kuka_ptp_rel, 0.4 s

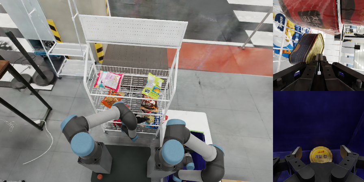R joints -283 34 79 169 -34 -105, 270 -580 312, 84 -7 -54, -8 -100 0, 85. L joints -224 31 56 -244 -114 -79, 473 -160 452, 32 -87 -37, 12 -35 93, 1. Camera -196 -40 1943, 57 2 -82, 8 -100 3

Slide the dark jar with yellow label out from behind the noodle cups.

L: PTP_REL {A1 0.60, A2 -0.14, A3 -0.07, A4 0.59, A5 -1.36, A6 0.80}
L: GRIP(0.0)
